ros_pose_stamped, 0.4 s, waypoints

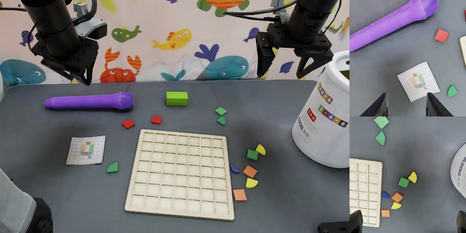R 277 -159 218, 10 2 -100, -4 -100 -2, 85. L 312 260 181, 26 -6 -96, -43 -90 -6, 37. Camera -151 123 521, 70 -11 -70, -9 -99 6
right_pose: {position: {x: 0.2775, y: -0.1592, z: 0.2185}, orientation: {x: -0.999, y: 0.020, z: -0.048, w: 0.011}}
right_gripper: {position: 0.0847}
left_pose: {position: {x: 0.3122, y: 0.2598, z: 0.1811}, orientation: {x: 0.966, y: -0.221, z: 0.135, w: 0.002}}
left_gripper: {position: 0.0371}

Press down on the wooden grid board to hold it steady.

right_pose: {position: {x: 0.2792, y: -0.0462, z: 0.0940}, orientation: {x: -0.995, y: 0.067, z: 0.071, w: 0.003}}
right_gripper: {position: 0.0838}
left_pose: {position: {x: 0.3365, y: 0.1937, z: 0.0696}, orientation: {x: 0.918, y: -0.391, z: 0.065, w: 0.019}}
left_gripper: {position: 0.0363}
